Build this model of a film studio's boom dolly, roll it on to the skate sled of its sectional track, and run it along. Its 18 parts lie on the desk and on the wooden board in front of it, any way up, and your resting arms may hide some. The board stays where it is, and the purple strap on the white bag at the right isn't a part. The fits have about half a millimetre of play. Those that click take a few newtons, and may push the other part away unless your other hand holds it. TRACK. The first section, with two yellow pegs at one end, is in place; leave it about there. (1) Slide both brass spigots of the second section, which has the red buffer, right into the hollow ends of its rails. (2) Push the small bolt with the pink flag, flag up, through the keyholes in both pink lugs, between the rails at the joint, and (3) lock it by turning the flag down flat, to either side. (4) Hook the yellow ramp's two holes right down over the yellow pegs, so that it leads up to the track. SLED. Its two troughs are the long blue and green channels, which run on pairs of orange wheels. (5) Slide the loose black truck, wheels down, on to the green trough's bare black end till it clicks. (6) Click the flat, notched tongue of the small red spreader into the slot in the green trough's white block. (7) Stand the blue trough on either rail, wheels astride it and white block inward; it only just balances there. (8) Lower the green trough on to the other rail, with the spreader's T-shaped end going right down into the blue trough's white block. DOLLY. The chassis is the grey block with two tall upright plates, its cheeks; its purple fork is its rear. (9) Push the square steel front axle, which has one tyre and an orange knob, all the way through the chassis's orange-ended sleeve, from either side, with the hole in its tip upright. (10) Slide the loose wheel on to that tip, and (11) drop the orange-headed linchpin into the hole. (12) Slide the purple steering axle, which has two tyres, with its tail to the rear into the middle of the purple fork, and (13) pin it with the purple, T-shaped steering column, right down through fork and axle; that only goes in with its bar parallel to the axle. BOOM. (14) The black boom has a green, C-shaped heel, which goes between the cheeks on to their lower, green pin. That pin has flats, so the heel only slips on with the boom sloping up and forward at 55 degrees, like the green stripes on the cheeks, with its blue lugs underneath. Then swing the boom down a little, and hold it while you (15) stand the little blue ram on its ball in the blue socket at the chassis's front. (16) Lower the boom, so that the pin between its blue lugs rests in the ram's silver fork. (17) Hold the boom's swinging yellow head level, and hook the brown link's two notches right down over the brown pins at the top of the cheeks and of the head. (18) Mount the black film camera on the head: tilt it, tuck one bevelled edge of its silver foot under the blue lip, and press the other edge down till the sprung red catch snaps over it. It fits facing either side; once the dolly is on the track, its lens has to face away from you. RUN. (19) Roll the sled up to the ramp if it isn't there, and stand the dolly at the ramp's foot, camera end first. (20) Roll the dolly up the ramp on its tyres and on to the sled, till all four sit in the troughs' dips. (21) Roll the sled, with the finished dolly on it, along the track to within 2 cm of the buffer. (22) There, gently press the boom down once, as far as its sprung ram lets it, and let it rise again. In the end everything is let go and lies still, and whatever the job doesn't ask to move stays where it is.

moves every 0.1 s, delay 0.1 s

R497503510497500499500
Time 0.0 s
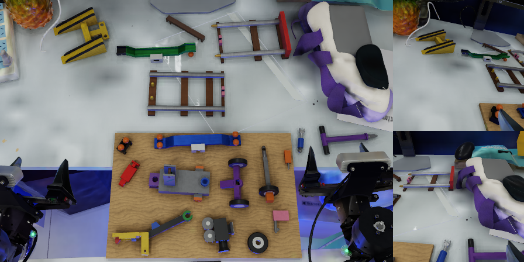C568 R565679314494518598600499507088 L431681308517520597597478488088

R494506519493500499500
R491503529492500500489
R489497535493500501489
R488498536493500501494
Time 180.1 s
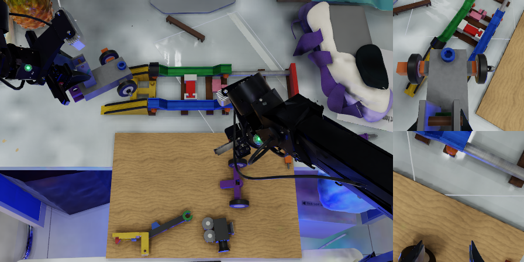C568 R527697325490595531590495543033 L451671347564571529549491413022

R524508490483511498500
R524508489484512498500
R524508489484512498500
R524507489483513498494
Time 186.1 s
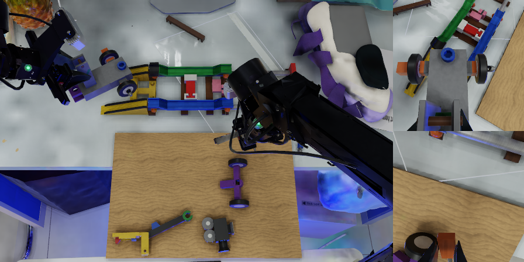C568 R527694324493597521594499533012 L451671347564571529549491413022

R472484515517492504490
R473483515517493505490
R472482515518494505490
R471482515518494506490
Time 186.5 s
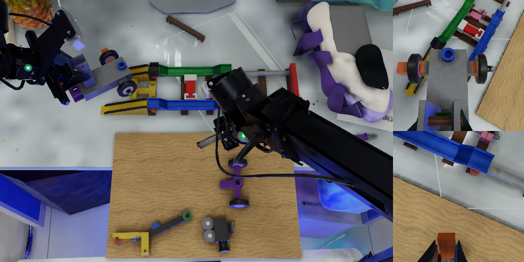C568 R517691327485591538590497543012 L451671347564571529549491413022

R471481516518495506490
R471480516517496507490
R471480516517496507490
R471480515517497508490
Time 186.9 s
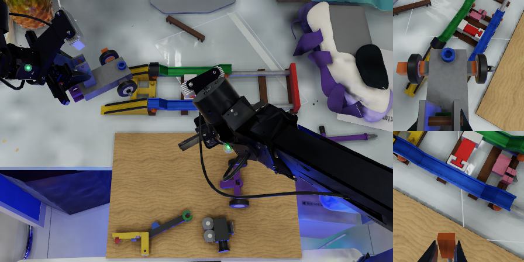C568 R506687330475582552587496549012 L451671347564571529549491413022

R471480515517498508490
R471480516517498508490
R471480516516499508490
R471480515516499509490
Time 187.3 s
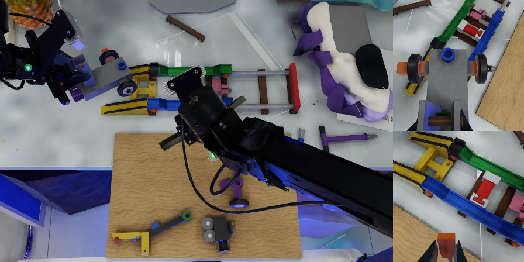C568 R495683333466569563585495552012 L451671347564571529549491413022

R471479514516500509490
R471478514516500510490
R471478514515501510490
R471477514515501511490
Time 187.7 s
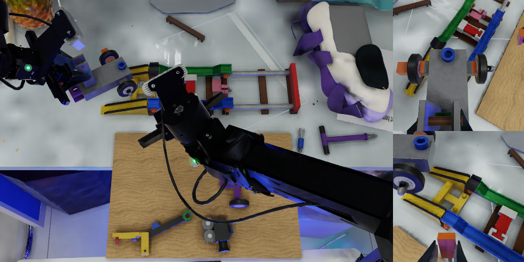C568 R485679336458555572585495553012 L451671347564571529549491413022

R473477513514501511490
R481478511511501509490
R485479510509502508490
R486481509508502507490
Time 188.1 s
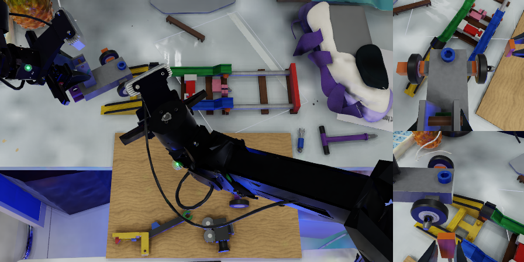C568 R476676339453542578585497553012 L451671347564571529549491413022

R486482508508502507490
R488483507507502506490
R490483507507502506490
R491484506506501506490
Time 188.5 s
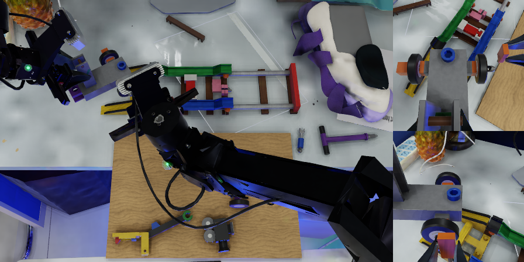C568 R472674340452535580586498552012 L451671347564571529549491413022

R491484506506501506490
R491484505505501505490
R492485505505502505490
R494486504504501505490
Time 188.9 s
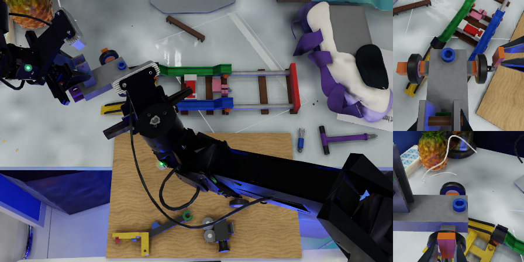C568 R470673341452531582586499551012 L451671347564571529549491413022

R495487502503500504490
R496488501503500503490
R496489501503500503490
R496489501502500503490
